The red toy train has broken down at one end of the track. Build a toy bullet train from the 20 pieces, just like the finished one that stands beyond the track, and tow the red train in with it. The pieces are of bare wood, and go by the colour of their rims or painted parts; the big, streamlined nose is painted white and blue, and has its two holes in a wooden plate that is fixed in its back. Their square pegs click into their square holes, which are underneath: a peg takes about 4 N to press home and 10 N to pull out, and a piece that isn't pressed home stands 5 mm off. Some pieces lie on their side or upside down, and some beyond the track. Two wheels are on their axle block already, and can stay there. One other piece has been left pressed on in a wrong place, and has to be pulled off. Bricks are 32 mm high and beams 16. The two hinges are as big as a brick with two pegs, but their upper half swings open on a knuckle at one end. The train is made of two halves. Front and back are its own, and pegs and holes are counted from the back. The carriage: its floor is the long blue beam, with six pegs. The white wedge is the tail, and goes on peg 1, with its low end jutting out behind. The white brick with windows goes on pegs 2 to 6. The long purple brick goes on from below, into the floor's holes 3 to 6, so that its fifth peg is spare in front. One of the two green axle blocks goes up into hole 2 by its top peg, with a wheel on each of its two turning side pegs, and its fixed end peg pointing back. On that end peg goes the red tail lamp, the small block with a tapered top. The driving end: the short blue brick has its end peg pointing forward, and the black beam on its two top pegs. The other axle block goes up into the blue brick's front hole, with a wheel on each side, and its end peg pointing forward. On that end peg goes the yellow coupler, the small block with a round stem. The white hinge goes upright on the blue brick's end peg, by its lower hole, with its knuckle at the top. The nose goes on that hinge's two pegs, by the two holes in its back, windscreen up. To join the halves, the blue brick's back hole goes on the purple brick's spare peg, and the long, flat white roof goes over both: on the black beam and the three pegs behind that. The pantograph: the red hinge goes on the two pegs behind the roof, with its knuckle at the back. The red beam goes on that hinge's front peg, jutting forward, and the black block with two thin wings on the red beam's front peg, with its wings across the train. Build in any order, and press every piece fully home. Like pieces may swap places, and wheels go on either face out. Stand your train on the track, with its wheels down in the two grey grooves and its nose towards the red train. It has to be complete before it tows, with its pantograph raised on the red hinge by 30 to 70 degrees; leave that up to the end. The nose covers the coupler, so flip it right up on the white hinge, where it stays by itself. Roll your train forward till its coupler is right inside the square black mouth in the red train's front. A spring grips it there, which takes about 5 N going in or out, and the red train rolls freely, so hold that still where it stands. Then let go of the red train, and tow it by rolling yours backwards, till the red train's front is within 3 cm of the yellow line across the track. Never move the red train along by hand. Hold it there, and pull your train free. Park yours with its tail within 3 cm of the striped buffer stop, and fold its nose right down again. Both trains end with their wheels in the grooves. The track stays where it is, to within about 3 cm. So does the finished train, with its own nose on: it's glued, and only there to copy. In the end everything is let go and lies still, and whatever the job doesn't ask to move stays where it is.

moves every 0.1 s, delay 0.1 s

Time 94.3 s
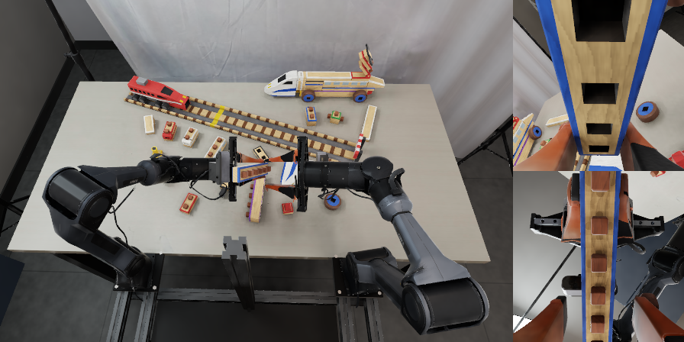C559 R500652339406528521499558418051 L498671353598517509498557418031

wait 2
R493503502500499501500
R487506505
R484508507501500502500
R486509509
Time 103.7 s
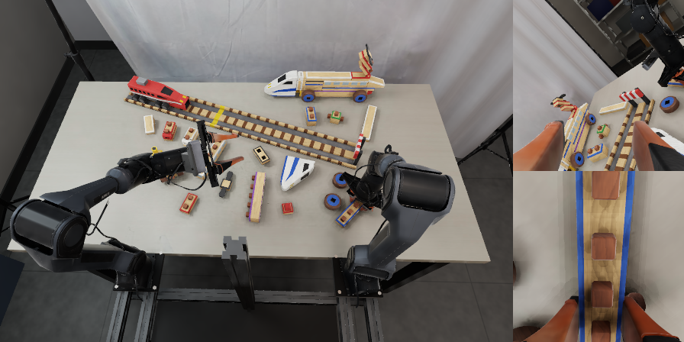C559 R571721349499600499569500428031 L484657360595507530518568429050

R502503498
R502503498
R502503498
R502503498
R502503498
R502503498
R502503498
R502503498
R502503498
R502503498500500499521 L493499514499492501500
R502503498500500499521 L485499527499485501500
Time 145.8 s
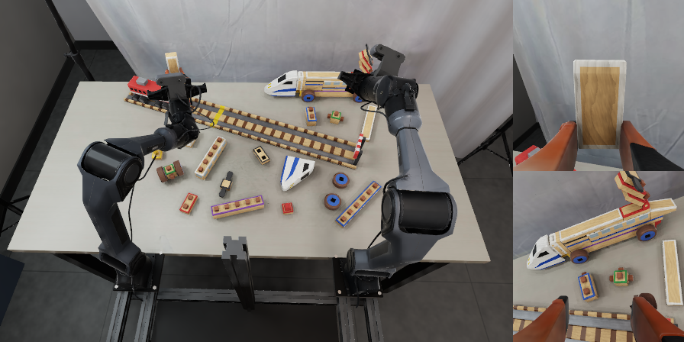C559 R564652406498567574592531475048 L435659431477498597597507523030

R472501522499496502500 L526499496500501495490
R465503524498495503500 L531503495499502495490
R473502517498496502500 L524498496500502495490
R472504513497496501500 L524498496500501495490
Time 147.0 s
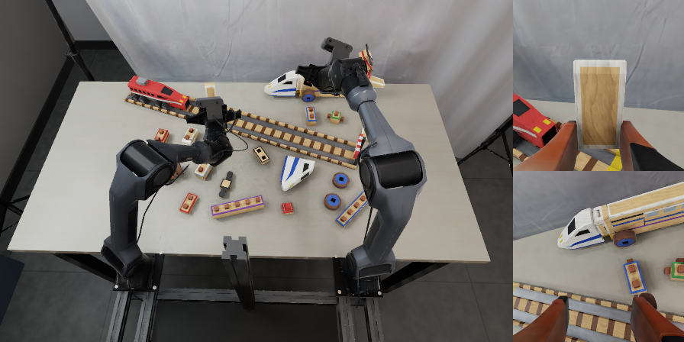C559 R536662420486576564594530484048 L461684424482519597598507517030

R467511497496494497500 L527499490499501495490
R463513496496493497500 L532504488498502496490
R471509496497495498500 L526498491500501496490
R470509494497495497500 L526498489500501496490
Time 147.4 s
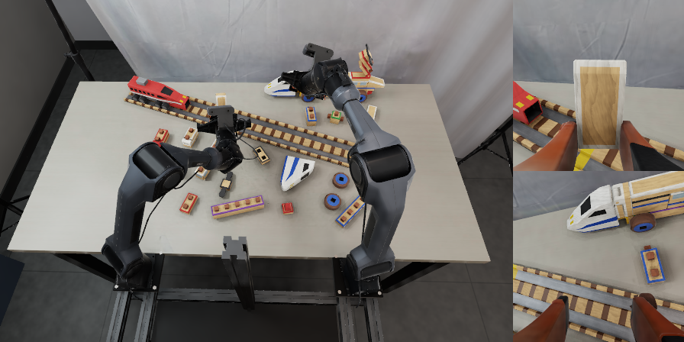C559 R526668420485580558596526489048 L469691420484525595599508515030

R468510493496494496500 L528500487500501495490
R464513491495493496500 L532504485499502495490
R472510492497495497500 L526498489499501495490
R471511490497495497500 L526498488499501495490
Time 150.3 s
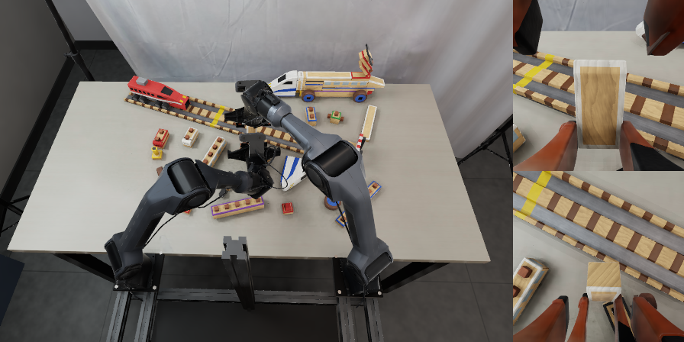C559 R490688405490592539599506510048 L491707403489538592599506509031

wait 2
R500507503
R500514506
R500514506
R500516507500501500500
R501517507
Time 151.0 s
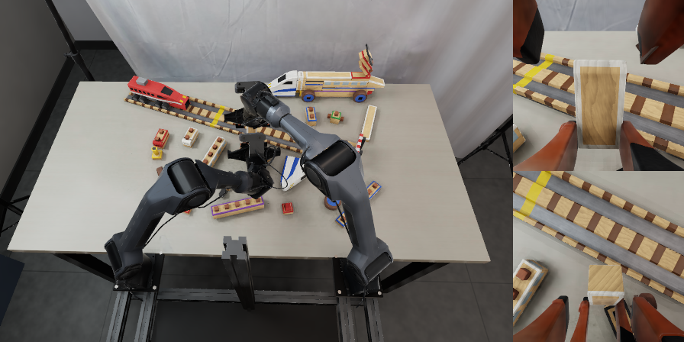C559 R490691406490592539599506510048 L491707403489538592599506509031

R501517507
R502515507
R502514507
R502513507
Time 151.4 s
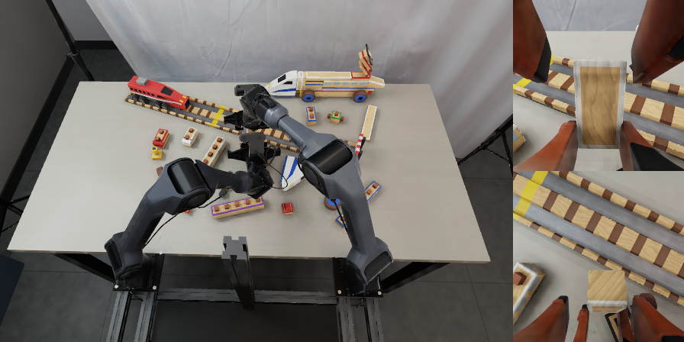C559 R489694407491592539599506509048 L491707403489538592599506509031

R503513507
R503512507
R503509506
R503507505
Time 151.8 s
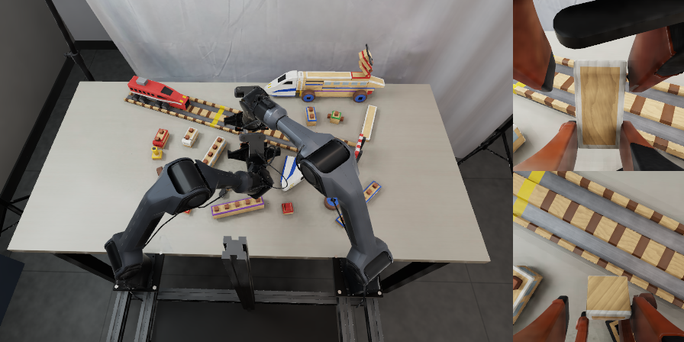C559 R489697408491592538599506509048 L491707403489538592599506509031

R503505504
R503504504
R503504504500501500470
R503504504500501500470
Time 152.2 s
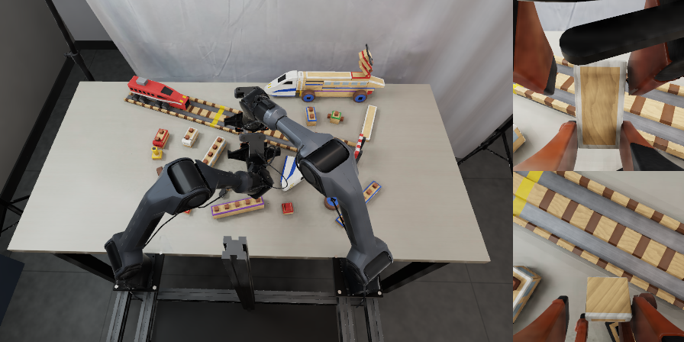C559 R489698408491592538599506509041 L491707403489538592599506510031

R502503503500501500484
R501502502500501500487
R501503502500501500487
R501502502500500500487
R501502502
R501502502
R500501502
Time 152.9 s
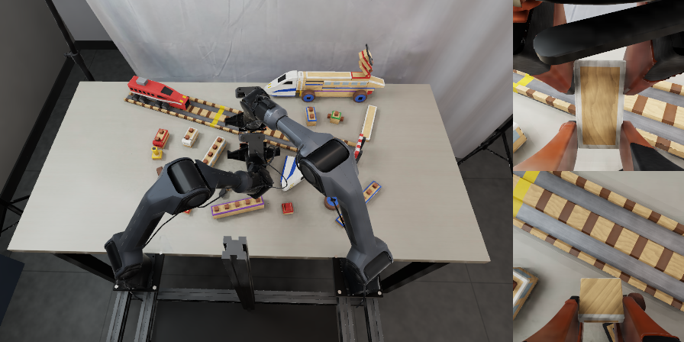C559 R489698408492592538599506509031 L490707403488538592599506510031

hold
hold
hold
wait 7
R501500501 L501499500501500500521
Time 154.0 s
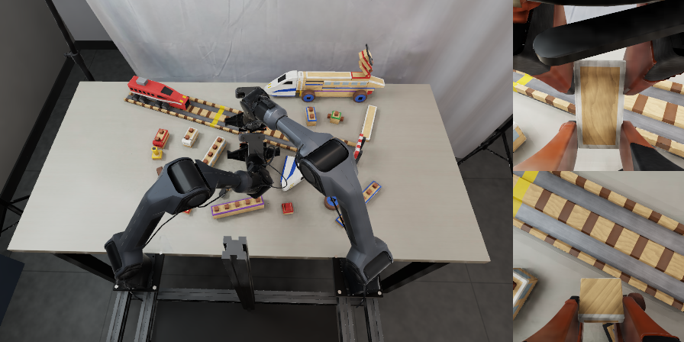C559 R489699409492592538599506509031 L490707403489539592599506510031

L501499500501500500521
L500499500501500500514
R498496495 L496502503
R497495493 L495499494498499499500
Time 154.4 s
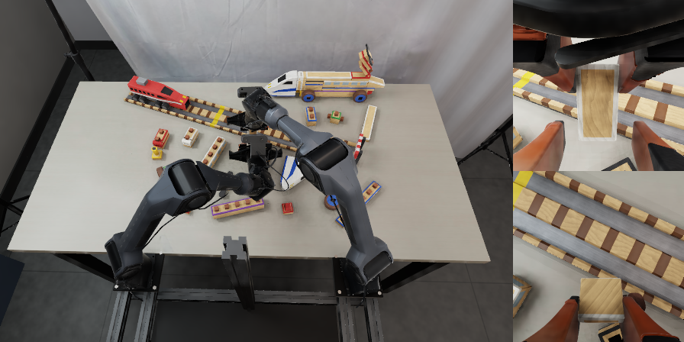C559 R491700411492592539600506507031 L492706402490537593599507508050

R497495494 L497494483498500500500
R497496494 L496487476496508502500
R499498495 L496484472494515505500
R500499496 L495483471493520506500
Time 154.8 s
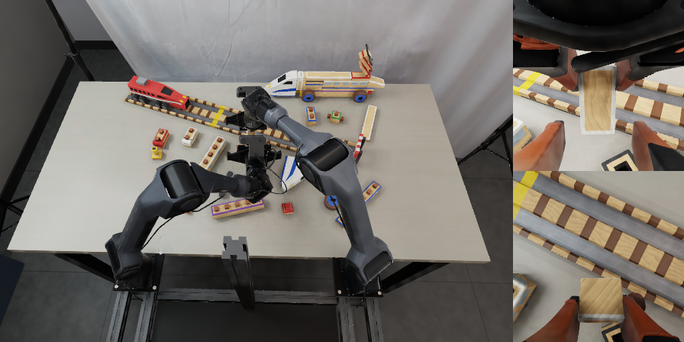C559 R490699410491592539599506508031 L491701397494538592600507504050

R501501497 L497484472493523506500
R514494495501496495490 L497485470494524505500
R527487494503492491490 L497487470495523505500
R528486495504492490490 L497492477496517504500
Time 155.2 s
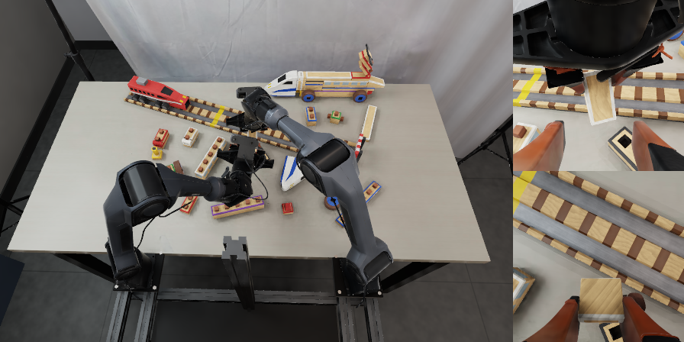C559 R491698408493592539599503511031 L489693388514542590597512479050

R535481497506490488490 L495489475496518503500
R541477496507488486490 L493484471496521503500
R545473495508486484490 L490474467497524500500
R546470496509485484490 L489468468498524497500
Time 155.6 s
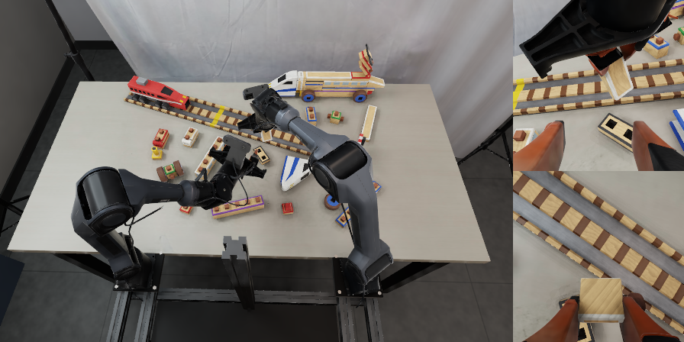C559 R502691405500590543597489523031 L487685379533544584590514458050

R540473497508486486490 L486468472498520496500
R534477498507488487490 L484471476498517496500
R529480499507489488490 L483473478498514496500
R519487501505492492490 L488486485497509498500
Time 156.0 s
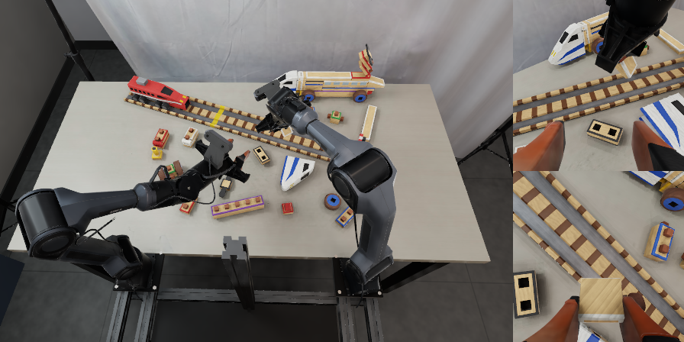C559 R515682402508587549589472536031 L482671370553540575578510439050

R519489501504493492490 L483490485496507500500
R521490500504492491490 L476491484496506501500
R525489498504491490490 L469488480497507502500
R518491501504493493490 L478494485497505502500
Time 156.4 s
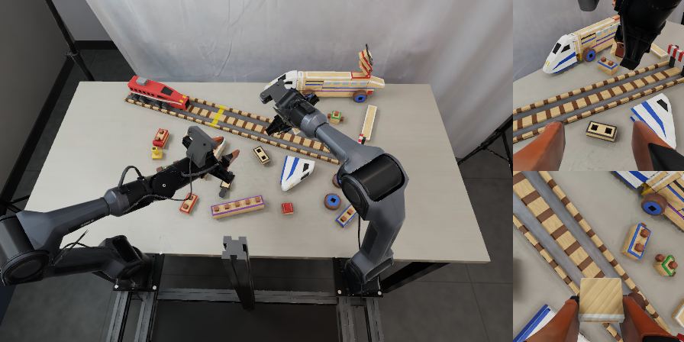C559 R522678400512584553582462542031 L476663366560538570573509432050

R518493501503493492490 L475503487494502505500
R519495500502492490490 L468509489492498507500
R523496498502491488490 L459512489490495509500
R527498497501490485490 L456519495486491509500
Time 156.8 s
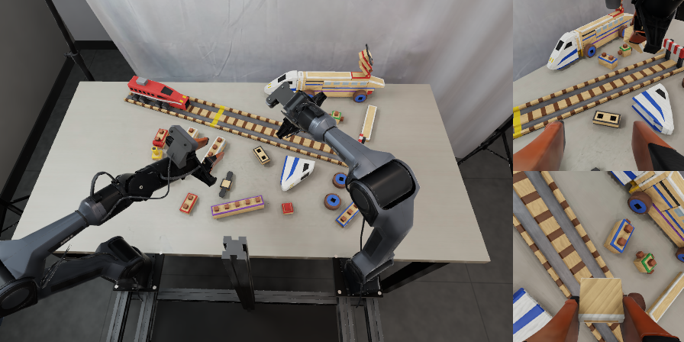C559 R528675398516582555574453548031 L466660362560542568571511430050

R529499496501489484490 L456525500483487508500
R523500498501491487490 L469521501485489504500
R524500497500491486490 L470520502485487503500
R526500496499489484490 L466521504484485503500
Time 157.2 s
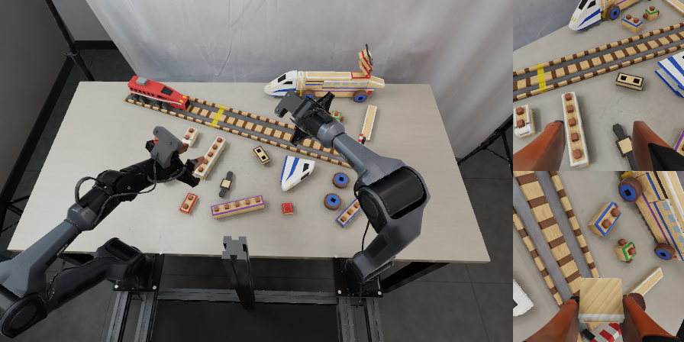C559 R536675395523579557559442556031 L453666363548556568577509437050

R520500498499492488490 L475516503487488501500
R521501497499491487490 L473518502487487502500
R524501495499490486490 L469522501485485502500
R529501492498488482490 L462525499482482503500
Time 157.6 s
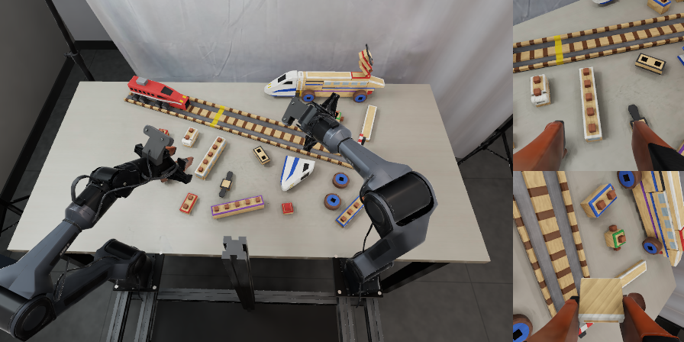C559 R543675393529577557544436563031 L445670364537565567585505448050

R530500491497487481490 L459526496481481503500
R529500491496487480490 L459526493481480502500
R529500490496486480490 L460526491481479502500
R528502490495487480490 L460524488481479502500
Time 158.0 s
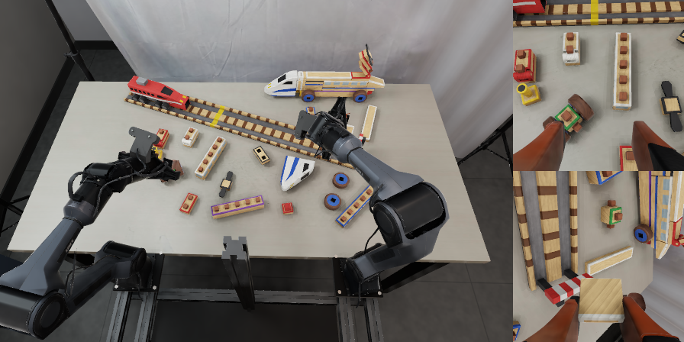C559 R553675388537573558520433571031 L432676364521576562594503466050

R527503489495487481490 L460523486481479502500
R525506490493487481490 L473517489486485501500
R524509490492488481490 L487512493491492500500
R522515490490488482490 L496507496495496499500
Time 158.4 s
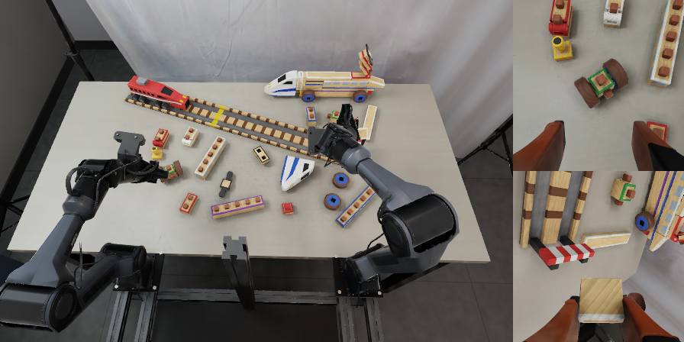C559 R561676384543569559498436577031 L421681362507584553599502483050

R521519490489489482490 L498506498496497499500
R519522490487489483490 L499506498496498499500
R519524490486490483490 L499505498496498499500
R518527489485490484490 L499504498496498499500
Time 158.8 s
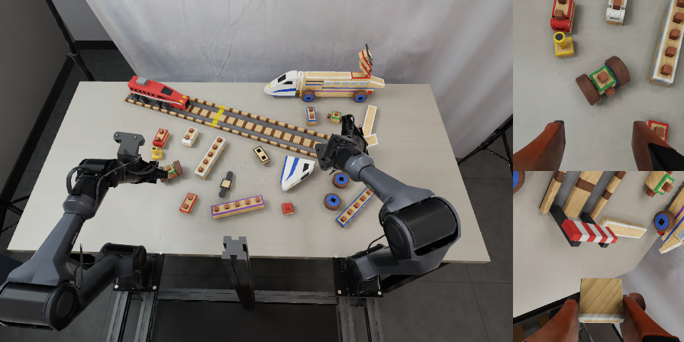C559 R568681379550567555474451583031 L420682361506586551599502485050

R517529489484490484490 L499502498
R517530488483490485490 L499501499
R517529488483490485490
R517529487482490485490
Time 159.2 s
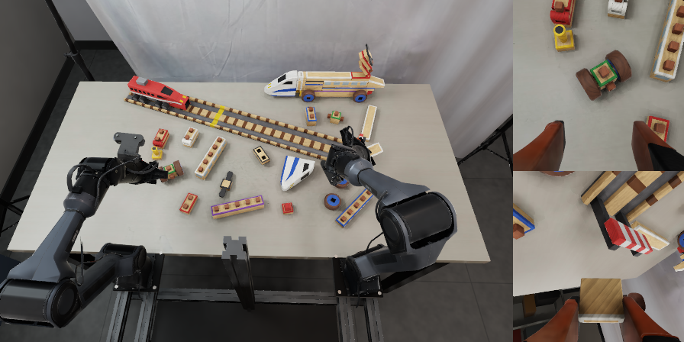C559 R573689375555567550458471586031 L420683361506587549599501486050

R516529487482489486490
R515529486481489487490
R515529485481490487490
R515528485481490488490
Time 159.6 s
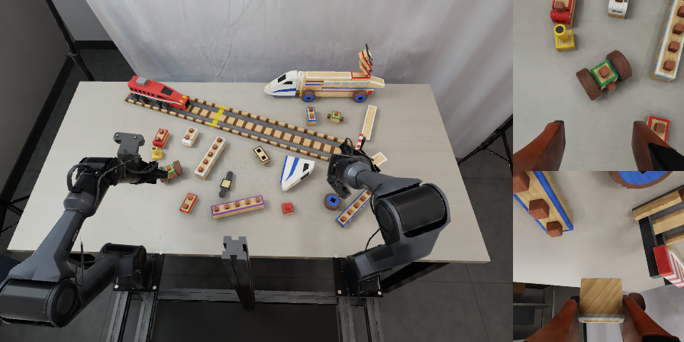C559 R578697370559568544445494583031 L420683361506587549599501486050

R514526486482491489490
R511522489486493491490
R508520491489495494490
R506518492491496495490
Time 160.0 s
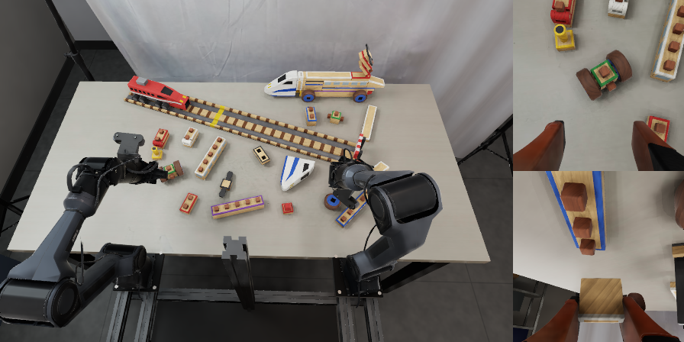C559 R581704366563568538438514577031 L420683361506587549599501486050

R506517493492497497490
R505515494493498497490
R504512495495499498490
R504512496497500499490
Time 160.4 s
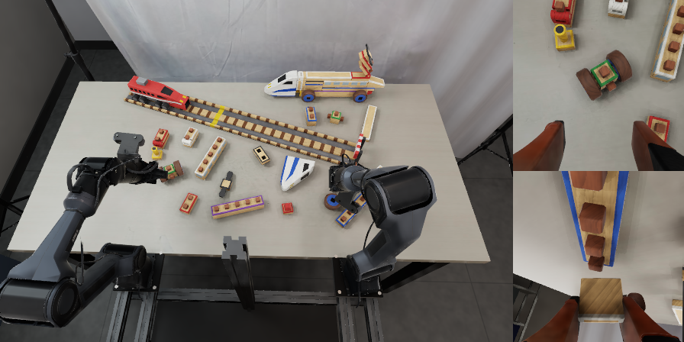C559 R582708364564568536435522573031 L420683361506587549599501486050

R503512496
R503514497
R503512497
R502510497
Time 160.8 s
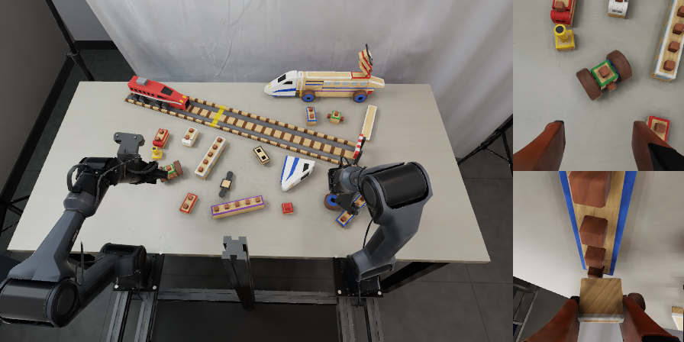C559 R582710364564568536435523572031 L420683361506587549599501486050

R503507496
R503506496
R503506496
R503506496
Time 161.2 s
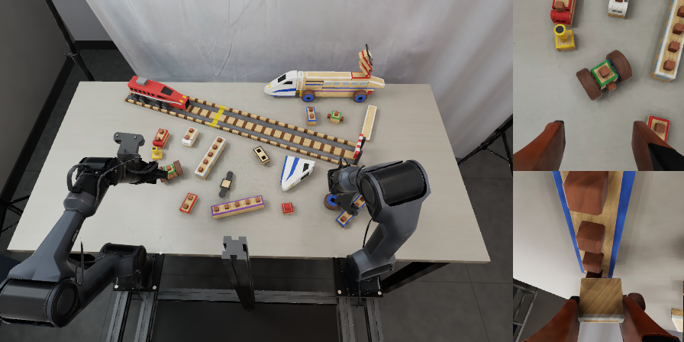C559 R582711364564568536435523572031 L420683361506587549599501486050

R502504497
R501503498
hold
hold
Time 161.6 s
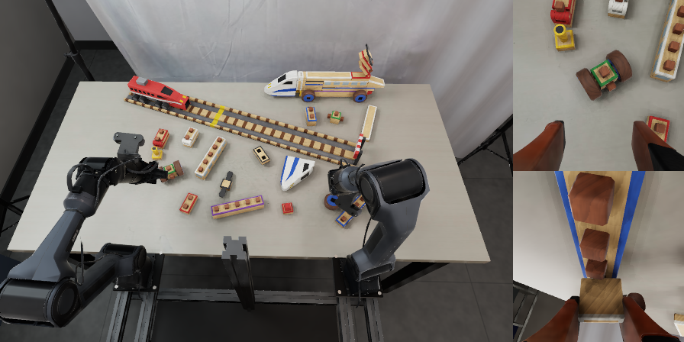C559 R583712364564568535435524572031 L420683361506587549599501486050

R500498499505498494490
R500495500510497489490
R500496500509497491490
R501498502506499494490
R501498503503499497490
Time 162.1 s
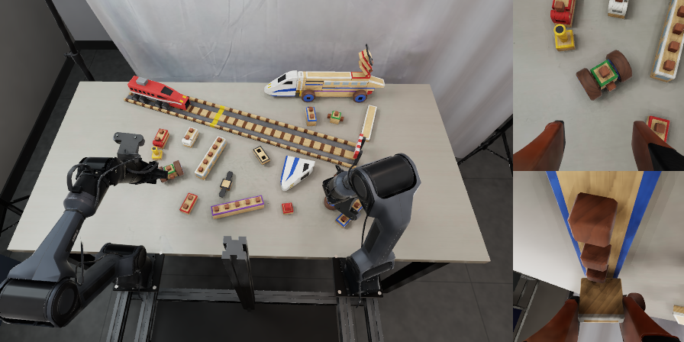C559 R583712363568561541435523573031 L420683361506587549599501486050

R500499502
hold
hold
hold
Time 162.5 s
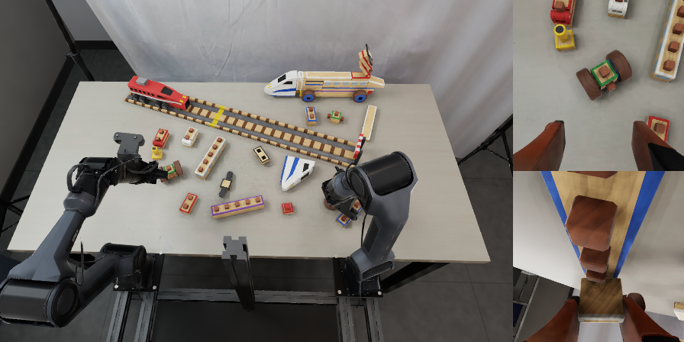C559 R583712364569559542436523573031 L420683361506587549599501486050

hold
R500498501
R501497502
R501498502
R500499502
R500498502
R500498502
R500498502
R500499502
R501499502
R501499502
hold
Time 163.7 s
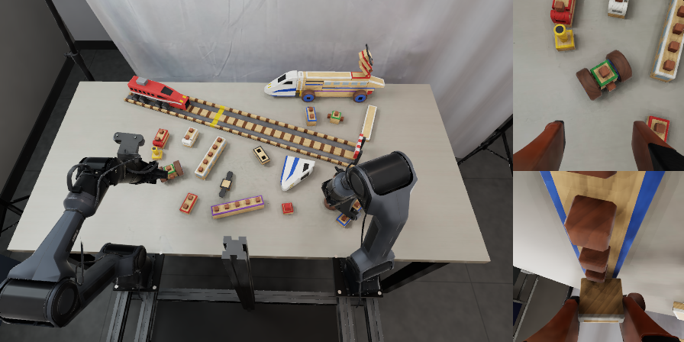C559 R583712364569559542435524572031 L420683361506587549599501486050

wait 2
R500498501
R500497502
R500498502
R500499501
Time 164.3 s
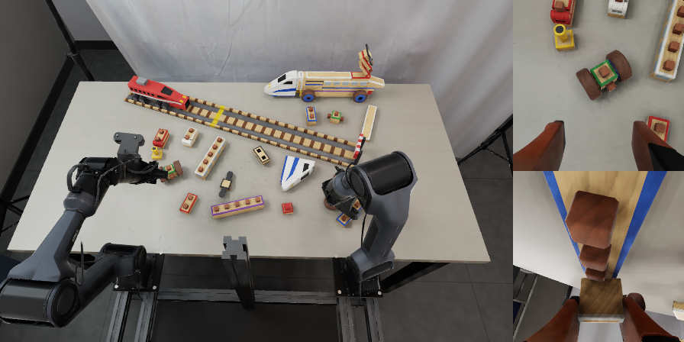C559 R583712364569559543435524572031 L420683361506587549599501486050

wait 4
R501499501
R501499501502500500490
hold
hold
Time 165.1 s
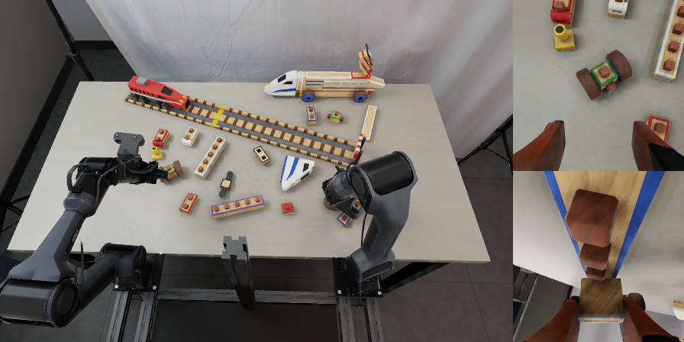C559 R584712365569559543435524572031 L420683361506587549599501486050

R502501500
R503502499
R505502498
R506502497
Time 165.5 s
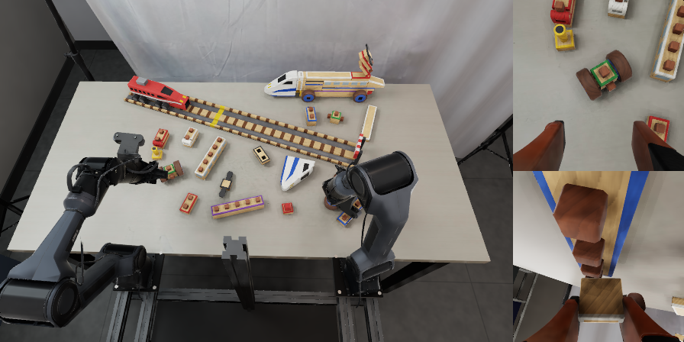C559 R584711366568558544435522573031 L420683361506587549599501486050

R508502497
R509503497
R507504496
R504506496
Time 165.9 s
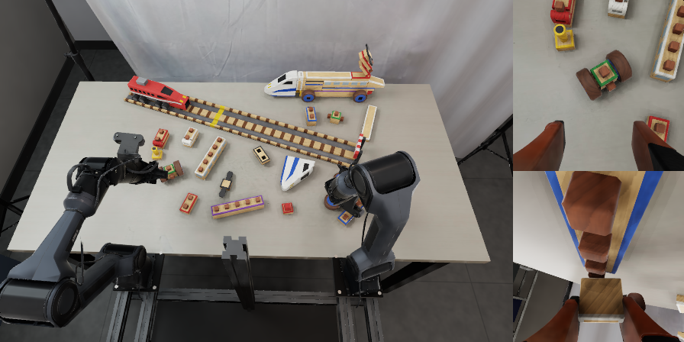C559 R586711366569557545435522573031 L420683361506587549599501486050

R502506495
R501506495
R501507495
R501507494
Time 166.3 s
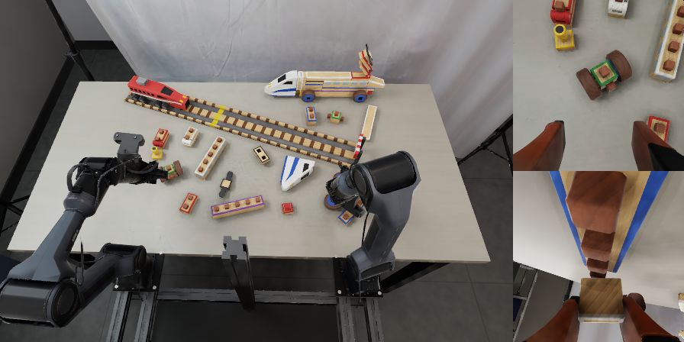C559 R586711366569557545435522573031 L420683361506587549599501486050

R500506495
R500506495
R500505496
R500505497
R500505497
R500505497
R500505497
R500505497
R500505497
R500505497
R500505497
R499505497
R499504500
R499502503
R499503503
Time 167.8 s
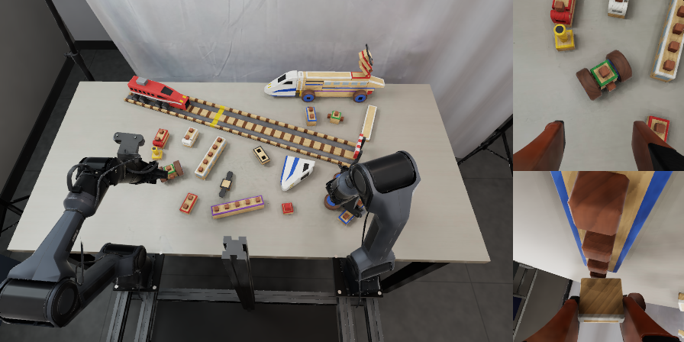C559 R587711366569556545435522572031 L420683361506587549599501486050

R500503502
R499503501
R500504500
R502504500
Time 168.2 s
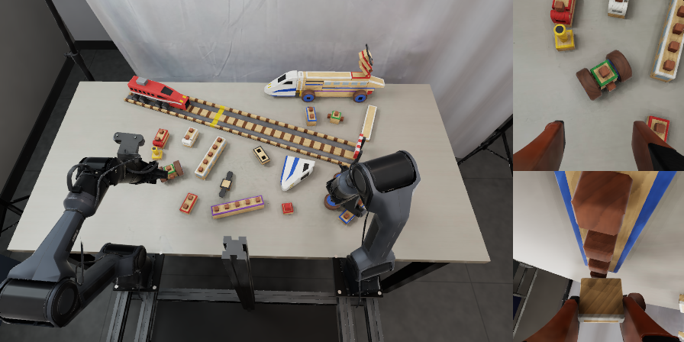C559 R587711367569556545435523572031 L420683361506587549599501486050

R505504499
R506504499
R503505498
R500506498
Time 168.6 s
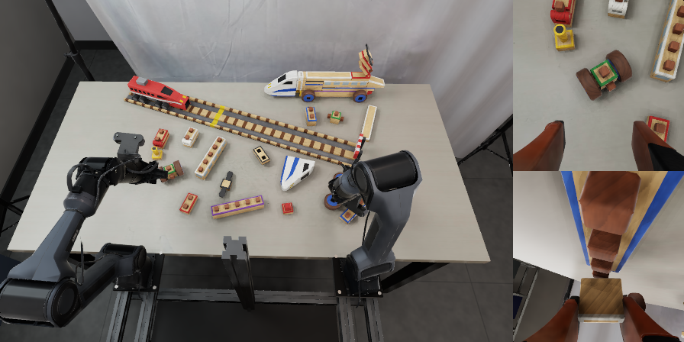C559 R589710367570556545435523572031 L420683361506587549599501486050

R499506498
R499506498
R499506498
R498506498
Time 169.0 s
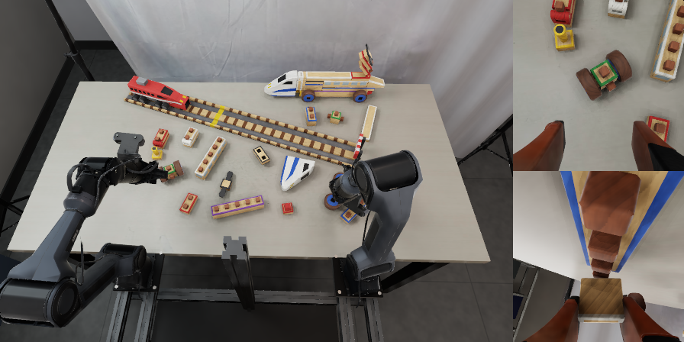C559 R589710367570556545435523573031 L420683361506587549599501486050

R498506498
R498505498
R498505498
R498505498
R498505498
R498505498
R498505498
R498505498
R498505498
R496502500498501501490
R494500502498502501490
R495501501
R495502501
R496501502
